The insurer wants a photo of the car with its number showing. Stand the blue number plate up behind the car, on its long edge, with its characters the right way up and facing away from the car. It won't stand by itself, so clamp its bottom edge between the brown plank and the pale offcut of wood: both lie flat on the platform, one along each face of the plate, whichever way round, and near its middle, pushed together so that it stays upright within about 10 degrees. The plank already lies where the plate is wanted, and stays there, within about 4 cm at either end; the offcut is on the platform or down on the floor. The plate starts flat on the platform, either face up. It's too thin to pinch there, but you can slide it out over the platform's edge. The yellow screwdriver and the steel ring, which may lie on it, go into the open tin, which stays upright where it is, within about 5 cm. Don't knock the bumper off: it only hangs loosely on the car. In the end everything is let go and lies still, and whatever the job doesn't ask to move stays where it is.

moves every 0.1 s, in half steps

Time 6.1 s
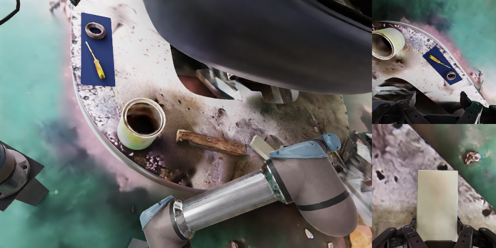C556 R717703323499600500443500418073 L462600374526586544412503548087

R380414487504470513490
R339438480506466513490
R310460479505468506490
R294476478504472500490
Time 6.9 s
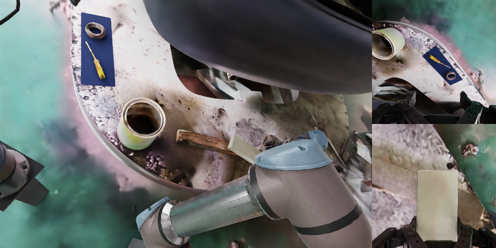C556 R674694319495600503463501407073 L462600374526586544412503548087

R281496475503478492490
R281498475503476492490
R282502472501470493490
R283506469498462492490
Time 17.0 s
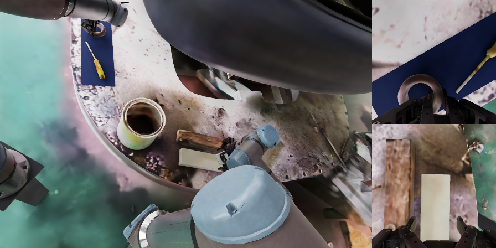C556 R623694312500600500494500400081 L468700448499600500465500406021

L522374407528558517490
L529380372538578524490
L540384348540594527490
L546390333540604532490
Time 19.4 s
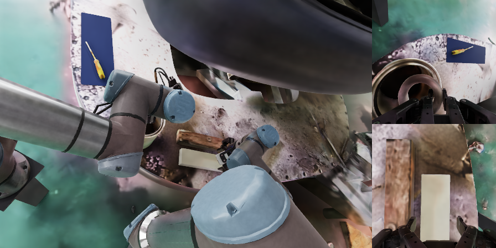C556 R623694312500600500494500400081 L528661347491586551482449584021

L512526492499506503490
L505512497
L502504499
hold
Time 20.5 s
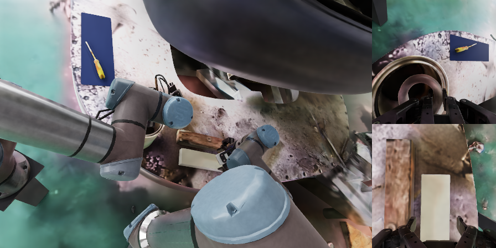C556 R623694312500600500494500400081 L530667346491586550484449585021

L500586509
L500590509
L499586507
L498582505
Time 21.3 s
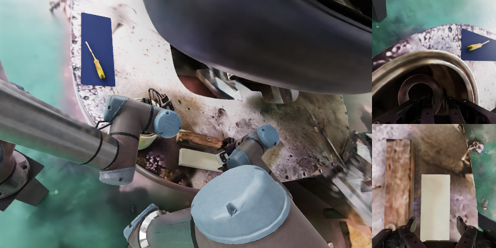C556 R623694312500600500494500400081 L530686347491586550484449585021

L502548495500500500514
L500532496500500500509
L501518497500500500509
L501510497500500500509
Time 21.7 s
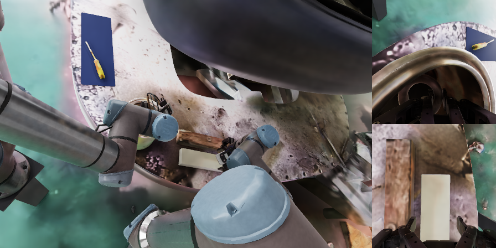C556 R623694312500600500494500400081 L530691347491586550484449585027

L502506499500500500509
L500504500
hold
hold
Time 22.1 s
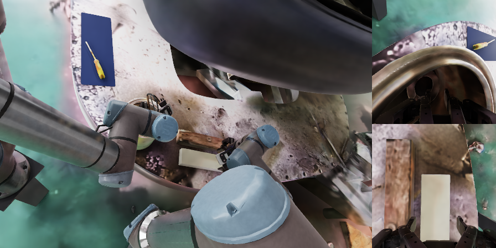C556 R623694312500600500494500400081 L530692347491586550484449585030

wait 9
L500480500
L501462502
L501444506
L501434511
L500420509
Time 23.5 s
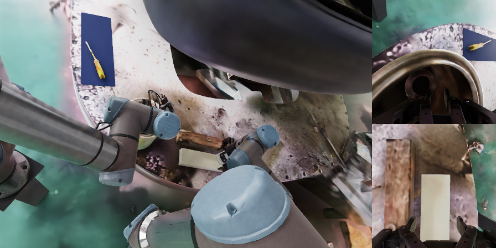C556 R623694312500600500494500400081 L530686347491586550485449585030

L500410504
L501384497
L502362490
L474356501496516511515
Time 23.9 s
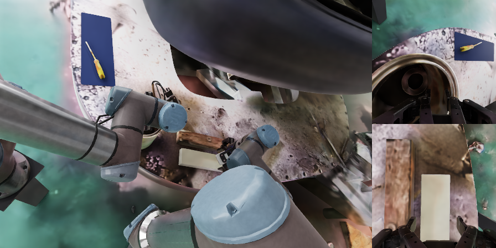C556 R623694312500600500494500400081 L530673347491586550485449585030

L446360513490532520515
L406406541481556534515
L375452567475576545515
L363506593471590550507
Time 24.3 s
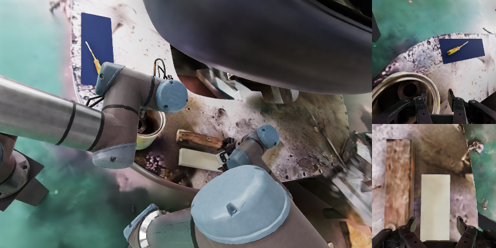C556 R623694312500600500494500400081 L521661351490588547508454588045

L358546611469598551500
L370574625471600550500
L378592634471602550500
L387602643473600551500
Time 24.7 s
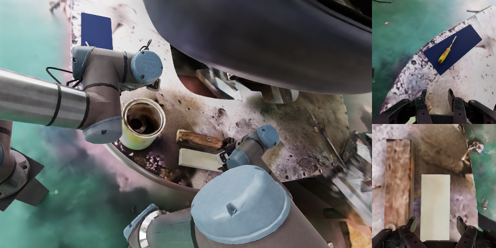C556 R623694312500600500494500400081 L505667365488591540551471581045

L395610651475598554500
L410604644479586552500
L423596630482576551500
L446570595489554537500
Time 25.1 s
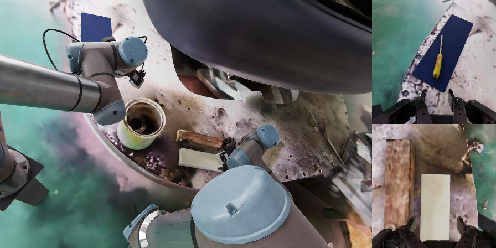C556 R623694312500600500494500400081 L494680382483591537581492558045

L465546561493534523500
L482524536497518512500
L491512518498508505500
L495506509
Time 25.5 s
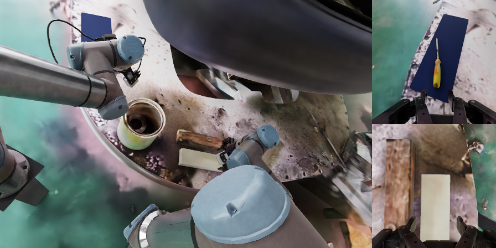C556 R623694312500600500494500400081 L491684388480591537587499549045

L500502504
hold
hold
hold
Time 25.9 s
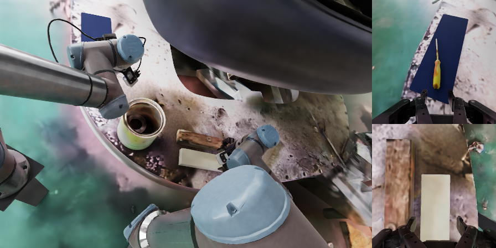C556 R623694312500600500494500400081 L491684388480591537588500548045

hold
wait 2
L491524518
L482546536
L472572556
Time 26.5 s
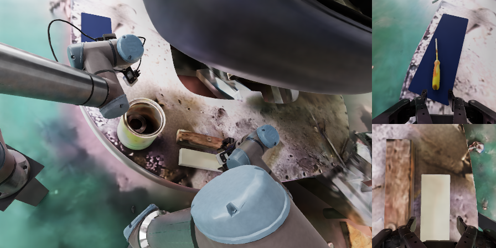C556 R623694312500600500494500400081 L490686390480591537587499549045

L462588567
L464586564
L468576553
L475566541
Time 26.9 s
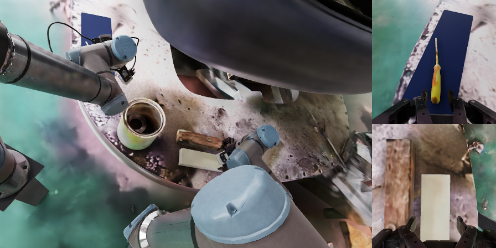C556 R623694312500600500494500400081 L487696398480591537587499549045

L480556532
L483552524
L485548520
L487536515
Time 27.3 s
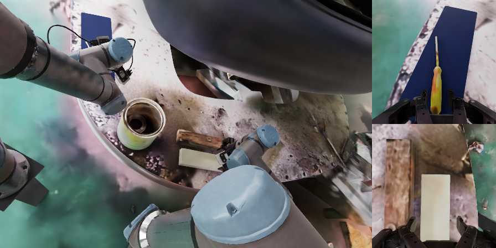C556 R623694312500600500494500400081 L485701401480591537587499549045

L491524509
L494514505501500502460
L495508503501500502460
L496506502501500502460
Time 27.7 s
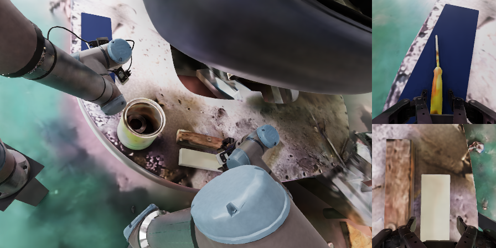C556 R623694312500600500494500400081 L484704402480591537587500549040

L496504502
L497502499500500500464
L497502499498500501477
L499502498498500501477
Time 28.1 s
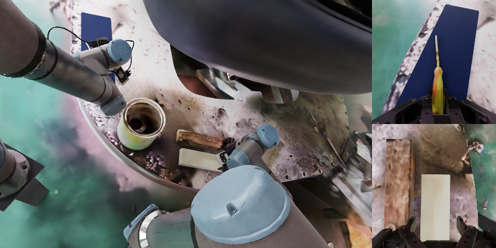C556 R623694312500600500494500400081 L484704402480590537587499549023

L499502498498500501477
hold
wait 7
L499464498
L499428498
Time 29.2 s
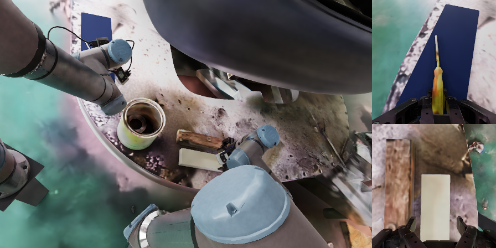C556 R623694312500600500494500400081 L484704402479591537587500549023

L511394477501496484490
L525368459505490469490
L548368417508480438490
L569372380511470412490
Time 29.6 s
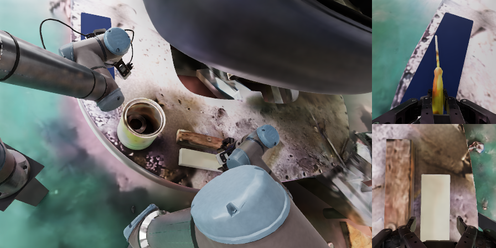C556 R623694312500600500494500400081 L486690397488592538585489552023

L586370361510450402490
L598364353508432398490
L604352361501412406490
L605344373493398417490
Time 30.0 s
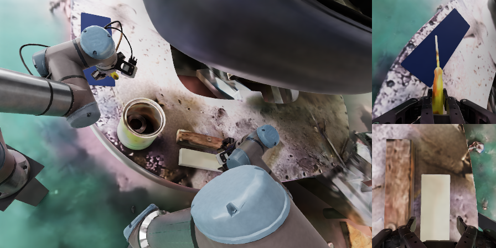C556 R623694312500600500494500400081 L498674381515589543557457570023

L606338384486388425490
L605332391480382432490
L607326395479376433490
L609320394476372432490
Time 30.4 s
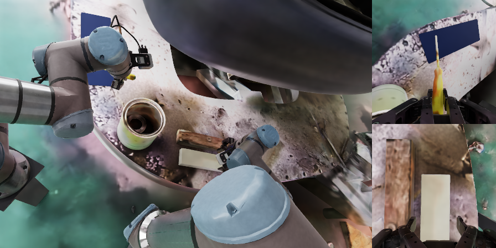C556 R623694312500600500494500400081 L510656368520587545508453588023

L615322393475372425490
L619322393476372418490
L628332398480380403490
L637342403485386392490
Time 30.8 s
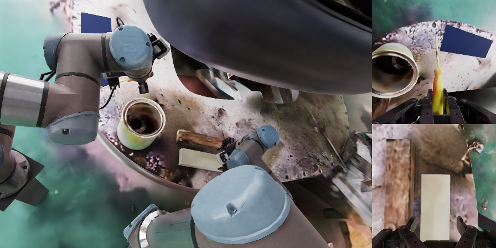C556 R623694312500600500494500400081 L522639358523585548457465583023

L631366417493404388490
L623390427498420390490
L593422448501444415490
L559452465502466444490
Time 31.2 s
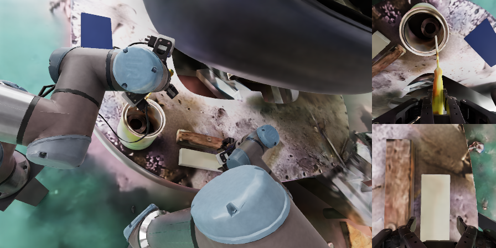C556 R623694312500600500494500400081 L537625350538572558421492561023

L531474481500482469490
L515486490501492484490
L506492495500496491490
L503494496
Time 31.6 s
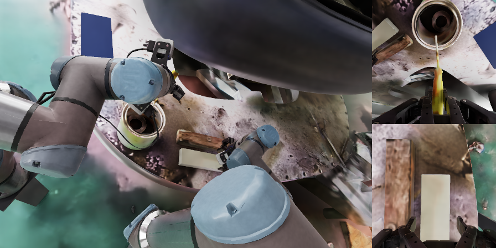C556 R623694312500600500494500400081 L540623348541568560418499557023

L499496498
hold
hold
hold
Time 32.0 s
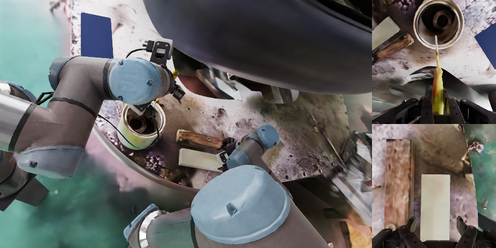C556 R623694312500600500494500400081 L539623348542568561417501556023

hold
hold
hold
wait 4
L504534503494500505490
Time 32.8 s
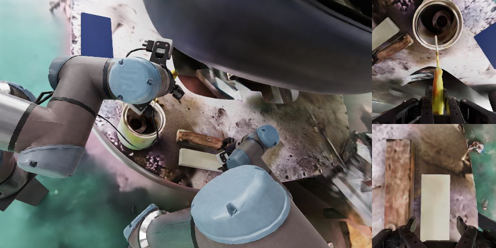C556 R623694312500600500494500400081 L539623348542568560418500557023

L504568505486500509490
L505604506482500513490
L505630506477500516490
L503644507475500517490
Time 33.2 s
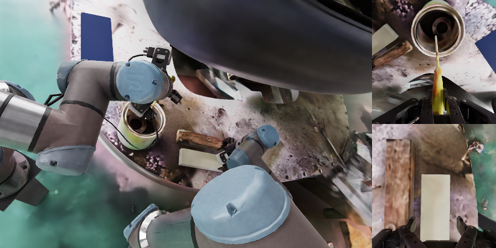C556 R623694312500600500494500400081 L540634348538574556418500557023

L503652507473500518490
L503646507475500517490
L503640505477500516490
L498618501482500513490
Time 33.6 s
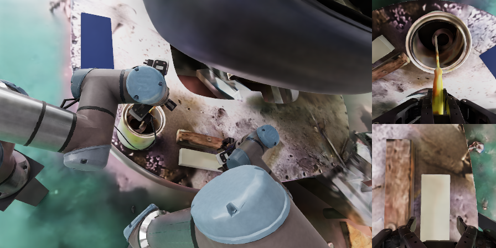C556 R623694312500600500494500400081 L541651349533582547418500557023

L496598495486500509490
L491580491494500505490
L489570487
L490550489498500501522
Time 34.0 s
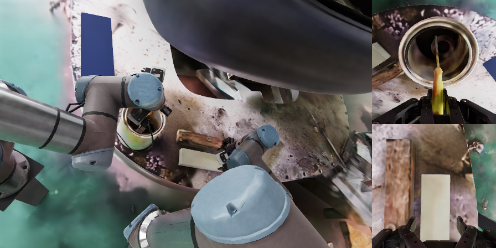C556 R623694312500600500494500400081 L540662348530585544418500557023

L494534492498500501522
L497520495500500500522
L498510496500500500522
L501506497500500500521
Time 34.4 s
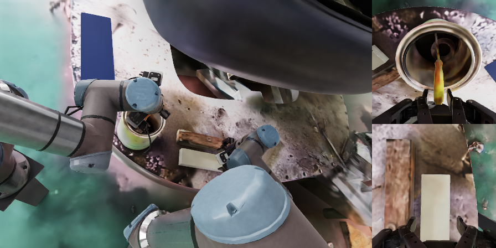C556 R623694312500600500494500400081 L539665348530585544418500557042

L499502498500500500506
hold
hold
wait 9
L490468485
